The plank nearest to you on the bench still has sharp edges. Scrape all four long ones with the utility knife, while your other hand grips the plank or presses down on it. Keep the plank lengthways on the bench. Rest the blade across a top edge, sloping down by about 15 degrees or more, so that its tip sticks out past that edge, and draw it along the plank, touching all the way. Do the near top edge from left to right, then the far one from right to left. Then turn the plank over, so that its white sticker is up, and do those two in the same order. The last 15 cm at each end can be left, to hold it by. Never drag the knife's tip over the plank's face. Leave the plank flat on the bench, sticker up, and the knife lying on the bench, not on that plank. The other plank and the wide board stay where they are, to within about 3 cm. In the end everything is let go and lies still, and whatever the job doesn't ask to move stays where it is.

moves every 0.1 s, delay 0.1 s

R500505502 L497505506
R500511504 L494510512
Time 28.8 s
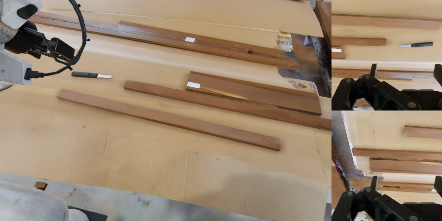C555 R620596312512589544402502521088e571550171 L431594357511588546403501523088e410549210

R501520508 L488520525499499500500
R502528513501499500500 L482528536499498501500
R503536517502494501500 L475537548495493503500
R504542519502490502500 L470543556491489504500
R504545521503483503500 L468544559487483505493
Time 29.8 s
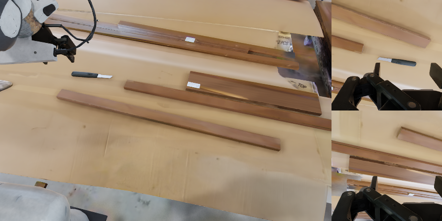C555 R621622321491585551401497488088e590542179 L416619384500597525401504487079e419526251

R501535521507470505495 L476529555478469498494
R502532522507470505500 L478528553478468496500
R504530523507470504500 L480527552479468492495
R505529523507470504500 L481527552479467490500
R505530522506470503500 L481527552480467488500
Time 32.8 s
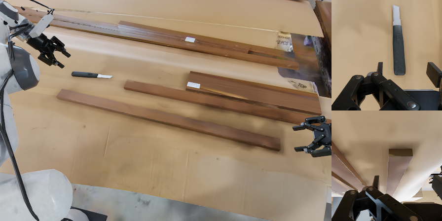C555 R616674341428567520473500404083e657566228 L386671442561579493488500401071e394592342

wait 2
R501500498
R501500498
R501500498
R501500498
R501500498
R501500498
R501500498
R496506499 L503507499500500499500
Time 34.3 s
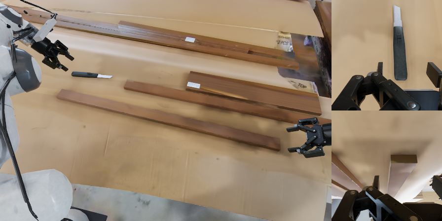C555 R612682343430569519473499404083e659569233 L391680441565575492489498401071e394595342

R475524507502501503500 L514534497
R480517506502501503500 L511524497
R486511505502502504500 L508514497502502499500
R490507504502502503500 L506509498503502500500
R493505503502502503500 L505506498503502500500
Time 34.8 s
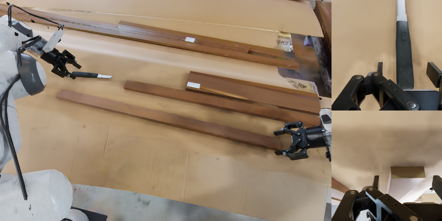C555 R606689344430569518474499403083e660573239 L394689440567574492491498400071e395599343

R494503503502502503500 L504505498502502500500
R494502502502501503500 L503503497502503500500
R494501502502501503500 L503502497502503500500
R494501502502501503500 L502502497502503500500
R494501502502501503500 L502502497502502500500
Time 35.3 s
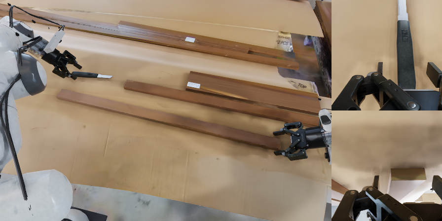C555 R606689344430569518474499404083e660574239 L395689441567574493491498400071e395598343

R495501502502501503500 L502502497
R496501502502501502500 L502501497
L502499498
L501496498
R502498499 L500496499
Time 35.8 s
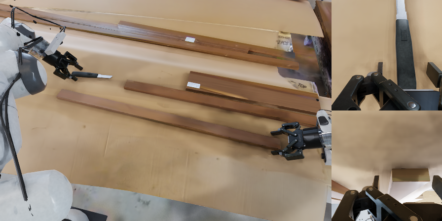C555 R604690345428567520473500404083e661576239 L395691440567574493489500401071e395598343

R503498498 L499497500
R502498498
R500498499
R499498499 L499503500
R499498499 L499503500
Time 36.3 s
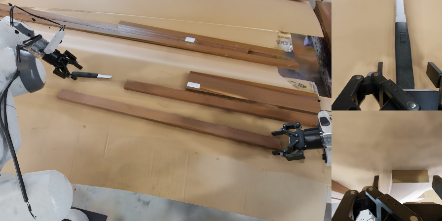C555 R605690345428567521472500404083e662577238 L395689440567574493490500401071e395596343

R499498499 L499502501
R499498499
R499499498
R500500498
R500500498
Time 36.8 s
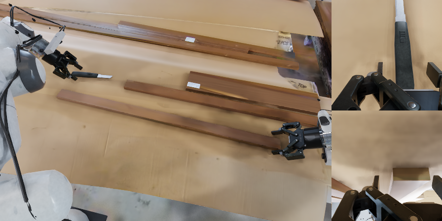C555 R604690345428567521472500404083e662577238 L395690440567574493490500401071e395596343

R501500498
R501500498
R501500498500500500460 L499501501500501500460
R501500498500500500460 L499501501500501500460
R501500498500500500460 L499501501500501500460
R501500498500500500460 L499501501500501500460
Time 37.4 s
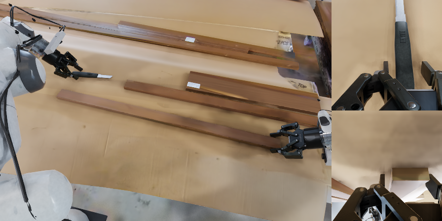C555 R604689345428566521473500404052e662577238 L395690440567574493490500401040e395596343

R501501499499500499460 L499501500500500500461
R501502499499500499460 L500501499500500500470
R501502500499500499460 L500501499500500500474
R501502500499500499460 L500501499500500500474
R501502500 L500501499500500500474
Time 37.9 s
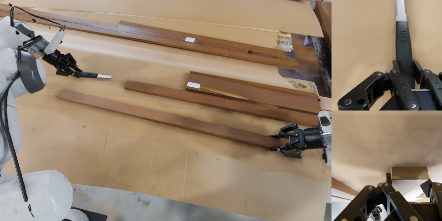C555 R604689345428566521473500404049e662576237 L395690440567574493489500401027e395597343

R501502500
R501502500
R501501500
R501501500
R501501500
R501502500
R501501500
R501501500
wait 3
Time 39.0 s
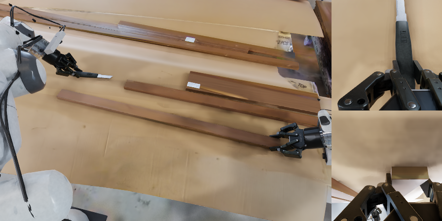C555 R604689345429567520473500404049e661576238 L395690440567574493489500401027e395596343

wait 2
R500501500 L499493495
R500500500 L499486490
L499474482499506501490
L501462476499512503490
L505453472498523507490
L507448469498532511490
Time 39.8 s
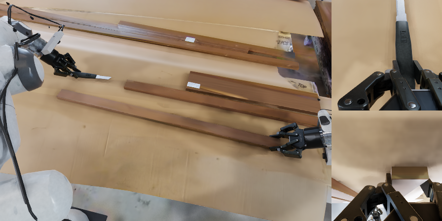C555 R604689345429567520473500404049e661575238 L395685436566574488481501402027e397592343

L509451470498539513490
L509456475500542515490
L507462479501544516490
L506467482503545516490
L505469483504546515490
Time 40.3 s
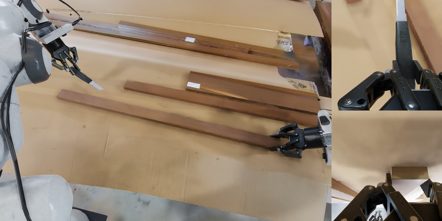C555 R604689345429567520473500404049e661575238 L400673426540583461434496425027e406584344

L504469482505546514490
L504468480506545513490
L504469479508545512490
L505469477509545511490
L507469474510546510490
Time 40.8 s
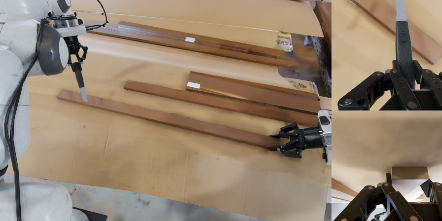C555 R604689345429567520473500404049e661575238 L403667424502590457404490473027e420571340

L510470472511546508490
L512472472511547507490
L516475472512546505490
L520478474512545504490
L525490480509533502490
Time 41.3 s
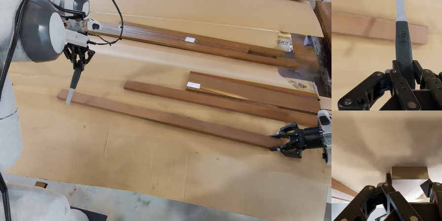C555 R604689345429567520473500404049e661575238 L408663420476594477405482527027e429551328

L528500486506522502490
L522506496504512502490
L515510506503507503490
L508507510503504503490
L504505513503503503490
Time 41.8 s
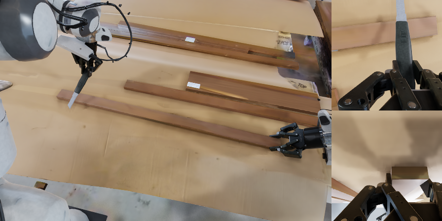C555 R604689345429567520473500404049e661575238 L416667416474595484411482542027e431544322

L503500513503503503490
L502496513503503503490
L502493512503502503490
L502491512503502503490
L502491512503502503490
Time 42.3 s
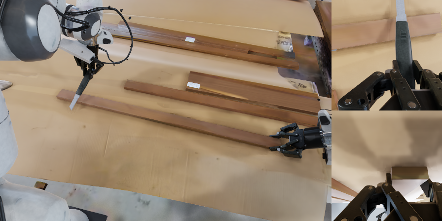C555 R604689345429567520473500404049e661575238 L416669416474595484411482542027e432546323

L502491512503502503490
L503491510502501503490
L502493508
L501496504
hold
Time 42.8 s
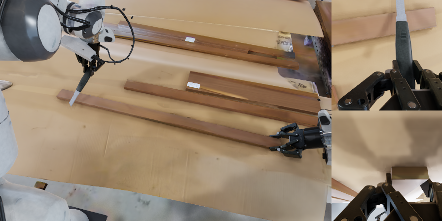C555 R604689345429567520473500404049e661575238 L416667420471595488413479544027e432546323

L498500498
L498501498
L499501499
hold
hold
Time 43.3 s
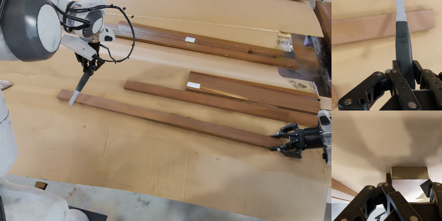C555 R604689345429567520473500404049e661575238 L416667419470595486412479543027e432546323

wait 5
L501503502
L502506505
L504511508
L505515512
L505517514
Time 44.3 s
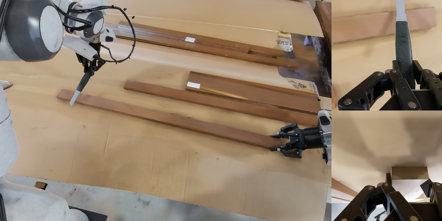C555 R604689345429567520473500404049e661575238 L417669420470594486412479543027e432548325

L506518515
L510513509501500499490
L516508503502499498490
L524504496502498497490
L531501492503497497490
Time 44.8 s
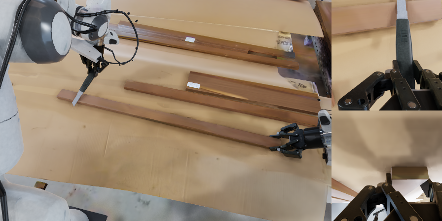C555 R604689345429567520473500404049e661575238 L419673423470594486412479543027e434551328

L538500487503497496490
L544499482503496496490
L548498478503496495490
L550497475503496494490
L550495473503495493490
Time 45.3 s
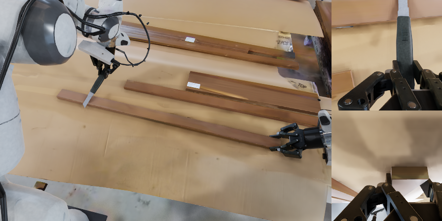C555 R604689345429567520472500404049e661575238 L433675421472595487411479539027e436551327

L549494472503495493490
L548493472502495493490
L548493473502495493490
L549494474502494493490
L549494474502494493490
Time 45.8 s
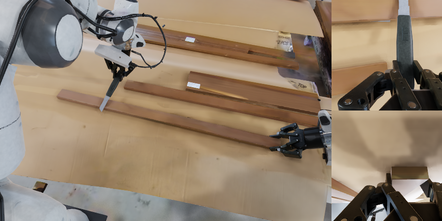C555 R604689345429567520472500404049e661575238 L451674416476596488408481534027e441549325

L548494475501494493490
L548495475501495493490
L548495476501495493490
L548494477501494494490
L548494478501494494490
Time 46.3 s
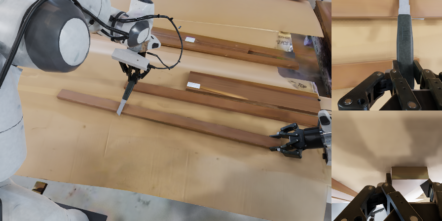C555 R604689345429567520472500404049e661575238 L468674412481597488406485529027e445549323

L549494479502494494490
L549494481502494493490
L549494482502494493490
L549494483502495493490
L549494483503495493490
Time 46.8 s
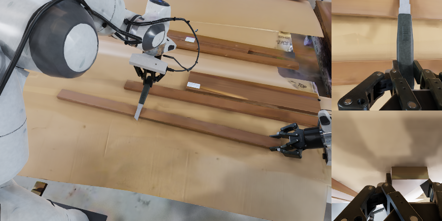C555 R604689345429567520472500404049e661575238 L485674407485598489404488524027e449549321

L549495483503494493490
L549496483503494493490
L549496482503494494490
L549497482503494494490
L550497482503494494490
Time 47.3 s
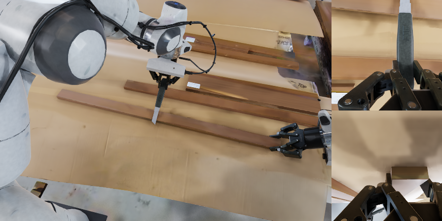C555 R604689345429567520472500404049e661575238 L502673402489599493402491518027e453549319

L550498482502494493490
L549499483502494493490
L549500484502494493490
L549502484502494494490
L550503484502494494490
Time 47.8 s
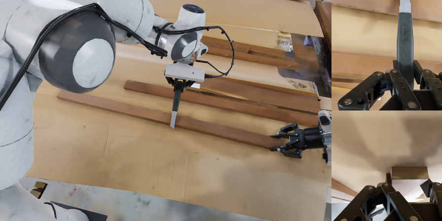C555 R604689345429567520472500404049e661575238 L518672397494600496401494512027e458549317

L551503484501494494490
L551503484501494494490
L551503485501494494490
L551502485500494494490
L552502484500494494490
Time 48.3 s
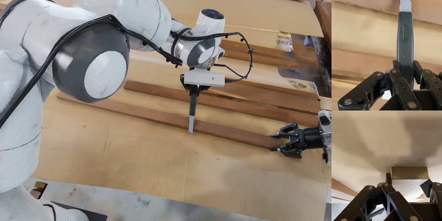C555 R604689345429567520472500404049e661575238 L534672392497600498400497506027e464552315

L552502484500494494490
L552503484500494494490
L552503483500494494490
L551503483500494494490
L551503483500494494490
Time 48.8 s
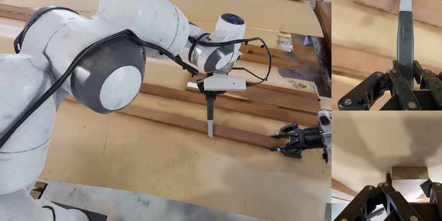C555 R604689345429567520472500404049e661575238 L551672386501600500400501500027e470556314

L552502483500494494490
L552502482500494494490
L553502482500494494490
L553502481500494494490
L550502482500494495490
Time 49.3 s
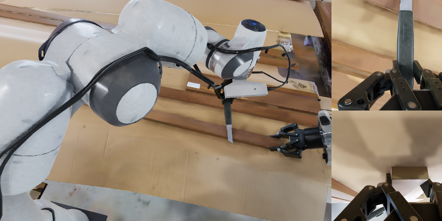C555 R604689345429567520472500404049e661575238 L567672381505600502400505494027e476561313

L547502483500495495490
L539498485499496496490
L531493487499498497490
L520481486
L513470484
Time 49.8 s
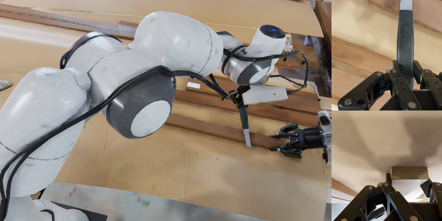C555 R604689345429567520472500404049e661575238 L579671377508600503401508490027e481565311

L507474486
L503480487
L501487489
L500493490
L500495490
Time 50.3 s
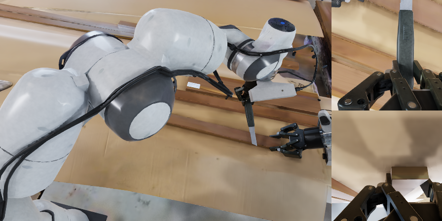C555 R604689345429567520472500404049e661575238 L582666375509600503401509490027e481564310

L499496491
L498496494
L496497496
L495498498
L496499499
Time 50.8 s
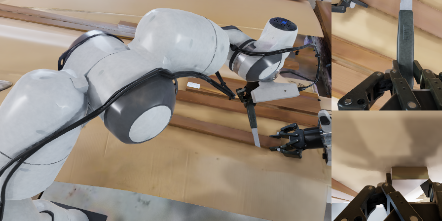C555 R604689345429567520472500404049e661575238 L582665373509600502401509488027e481563309

L498500500
hold
L502502501
L502502501
L503501502
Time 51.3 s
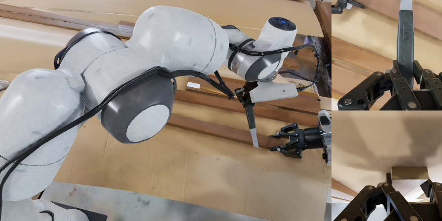C555 R604689345429567520472500404049e661575238 L581665373508600502401509489027e481562308

L503501502
L503501502
L503501502
L502501501
L502501501
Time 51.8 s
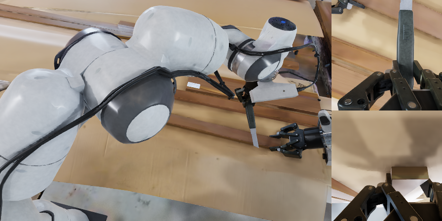C555 R604689345429567520472500404049e661575238 L581664373509600503401509490027e481561308

L501502501
L502493500
L502485498500501500490
L503478494500510501490
L504472490500520502490
L503472486500532503490
L503474484501539504490
L501479485502544505490
L499483488503547506490
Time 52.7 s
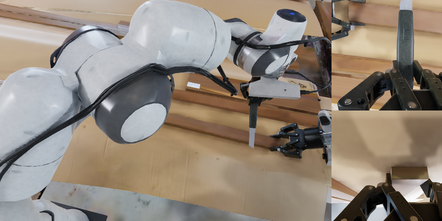C555 R604689345429567520472500404049e661575238 L584657368509600499404509528027e480560307

L498487490505548506490
L499488492505548505490
L499489492506548504490
L498489493506549504490
L497490493507549504490
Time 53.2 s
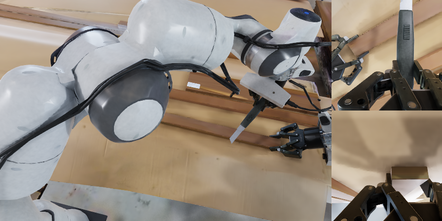C555 R604689345429567520472500404049e661575238 L586654362506600499439504579027e479559307

L495490492507549503490
L494491491507549503490
L493492489507549502490
L493493489508549501490
L493494489508549500490
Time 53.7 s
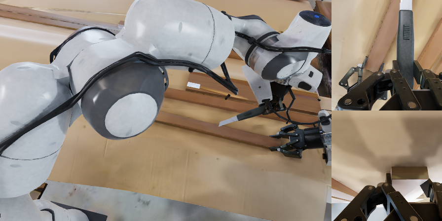C555 R604689345429567520472500404049e661575238 L588653357506600501499499600027e478558308

L492495488508549499490
L492495488508549499490
L492495488507549498490
L492495488507549498490
L492496488506549497490
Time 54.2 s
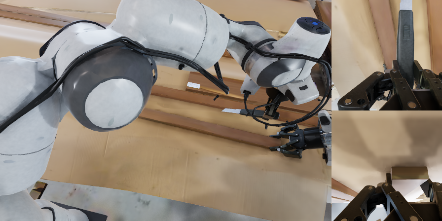C555 R604689345429567520472500404049e661575238 L589653352511599500559493581027e474555309

L492497487506549497490
L492498486506549496490
L493498486506548496490
L493499485505548496490
L493500484504548496490
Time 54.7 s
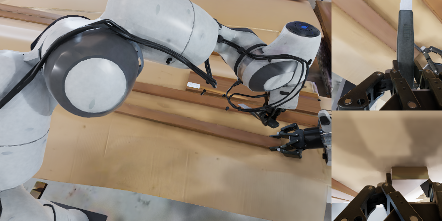C555 R604689345429567520472500404049e661575238 L588654345516598494594486530027e469553312

L494502482503548495490
L495506481502548495490
L493513476501544496490
L491520471501541497490
L486526470501527498490
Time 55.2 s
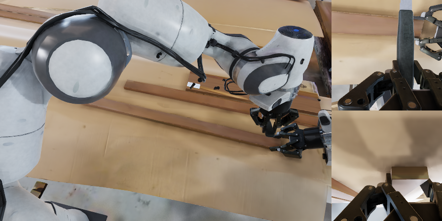C555 R604689345429567520472500404049e661575238 L586656336517597485594480472027e466554315

L482530471501516499490
L481526480502507499490
L481521487502503500490
L483513494502502500490
L486507499503501500490
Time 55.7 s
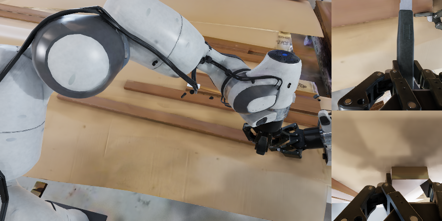C555 R604689345429567520472500404049e661575238 L581667327515597481590479461027e465555317

L491501502503501499490
L494497502503501499490
L496495502504502499490
L496494502504502500490
L497494503504502500490
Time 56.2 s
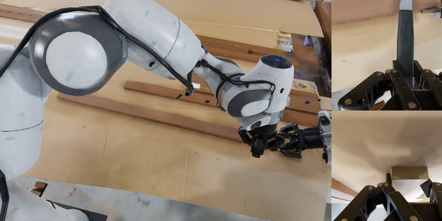C555 R604689345429567520472500404049e661575238 L579669327515597481589478461027e464554318

L496494503504501500490
L496494503
L496496502
L497497501
L498499500
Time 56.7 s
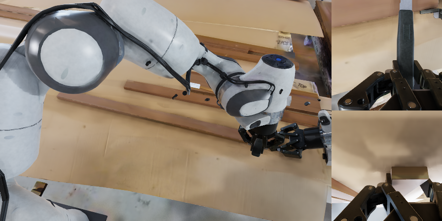C555 R604689345429567520472500404049e661575238 L579668328515597483588479458027e463554318

hold
hold
hold
hold
hold
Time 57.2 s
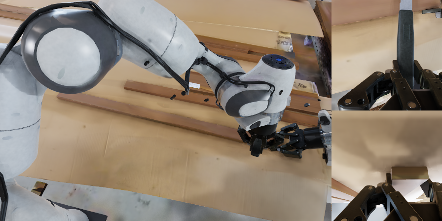C555 R604689345429567520472500404049e661575238 L578668327515598484589480460027e462553318

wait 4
L498504499
L495507499
L491513497
L487517497
L484519498
L482519499
L479513500499499501490
